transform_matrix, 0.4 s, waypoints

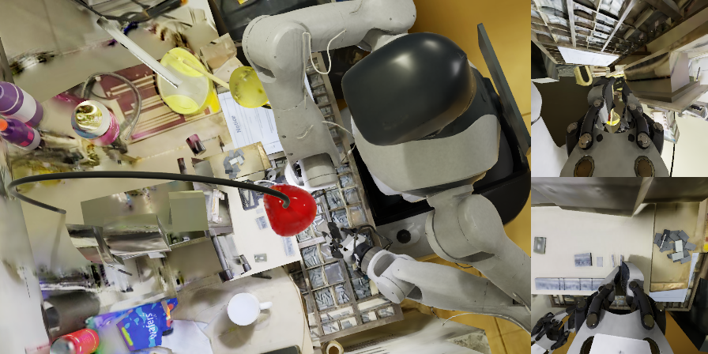R 360 3 139, 55 -2 -83, -5 -100 -1, 1. L 222 148 63, 45 -67 -59, 88 45 16, 11. Camera 419 219 1805, -5 -15 -99, -95 32 0
right matrix: 0.833 -0.053 0.551 0.360 -0.049 -0.999 -0.022 0.003 0.552 -0.008 -0.834 0.139; gripper: 0.001
left matrix: -0.161 0.878 0.451 0.222 0.593 0.451 -0.667 0.148 -0.789 0.160 -0.593 0.063; gripper: 0.011

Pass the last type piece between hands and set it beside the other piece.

right matrix: 0.838 -0.052 0.543 0.358 -0.045 -0.999 -0.025 0.003 0.544 -0.003 -0.839 0.136; gripper: 0.014
left matrix: -0.162 0.878 0.451 0.222 0.594 0.452 -0.666 0.148 -0.788 0.160 -0.594 0.063; gripper: 0.010
